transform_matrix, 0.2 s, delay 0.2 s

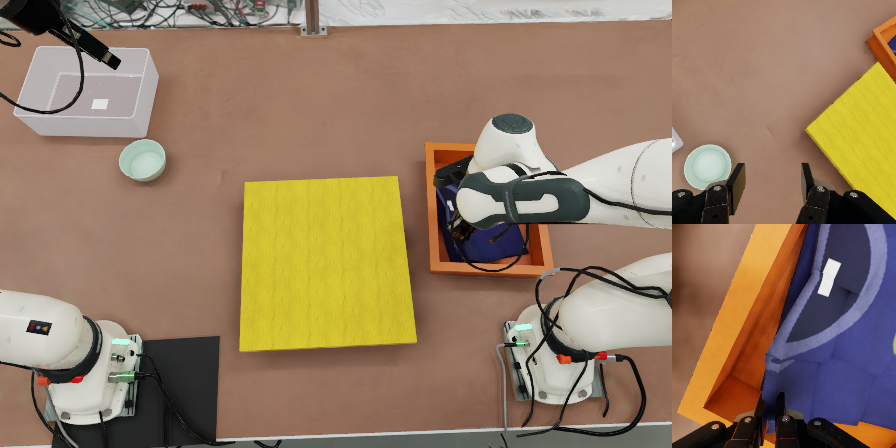R 222 -338 94, -21 1 -98, 43 -90 -10, 12. L 456 378 453, 9 -41 -91, -63 -73 27, 50. Camera -159 -10 1099, 39 -2 -92, -4 -100 1
right matrix: 0.877 0.433 -0.208 0.222 0.445 -0.895 0.014 -0.338 -0.180 -0.105 -0.978 0.094; gripper: 0.012
left matrix: 0.769 -0.633 0.087 0.456 -0.552 -0.728 -0.407 0.378 0.321 0.265 -0.909 0.453; gripper: 0.050

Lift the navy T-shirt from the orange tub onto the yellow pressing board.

right matrix: 0.824 0.545 -0.155 0.250 0.528 -0.837 -0.142 -0.365 -0.207 0.036 -0.978 0.214; gripper: 0.000
left matrix: 0.769 -0.633 0.088 0.456 -0.552 -0.728 -0.407 0.378 0.322 0.265 -0.909 0.453; gripper: 0.051
